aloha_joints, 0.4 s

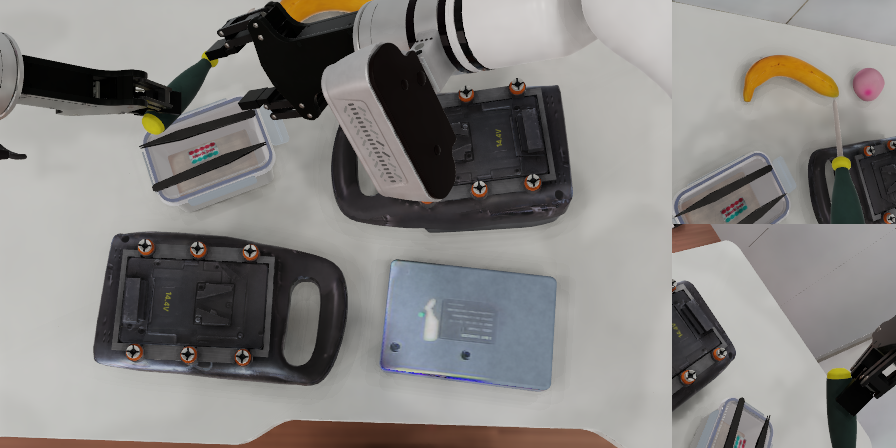R joints 58 113 -95 -63 -106 -65 68, 414 124 255, 15 80 -59, 55 43 71, 43. L joints -36 -96 65 86 118 108 -193, 392 194 248, 24 -50 -83, -13 -87 48, 20. Camera 139 9 800, 27 7 -96, 2 -100 -7
[-0.620, -1.678, 1.128, 1.503, 2.064, 1.877, -3.362, 0.30, 1.017, 1.969, -1.652, -1.105, -1.854, -1.130, 1.180, 0.67]

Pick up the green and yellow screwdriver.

[-0.623, -1.677, 1.125, 1.513, 2.052, 1.890, -3.383, 0.00, 1.028, 1.946, -1.704, -1.093, -1.805, -1.089, 1.186, 0.65]
